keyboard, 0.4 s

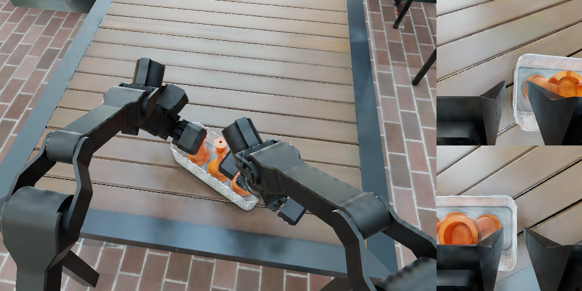R 98 672 331, 14 93 33, 78 10 -62, 28. L -89 669 482, 36 86 36, 82 -10 -57, 29. Camera 728, 0 83 55, 100 0 0

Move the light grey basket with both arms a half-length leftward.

R> f7 w1 x1 L> d1 f7 w1 x2
